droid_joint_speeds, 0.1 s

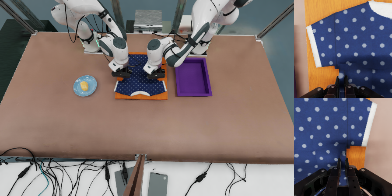R joints 30 13 16 -129 -14 136 56, 373 -166 108, 0 -12 -99, -2 -99 12, 12. L joints -17 24 -34 -116 22 129 -66, 375 98 108, 0 11 -99, 1 -99 -11, 12. Camera 838 29 932, -32 -1 -95, -2 100 0

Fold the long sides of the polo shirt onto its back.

[0.00, -0.12, 0.06, 0.11, 0.30, 0.00, -0.15, 1.00, 0.01, -0.06, -0.09, 0.16, -0.24, -0.04, 0.13, 1.00]
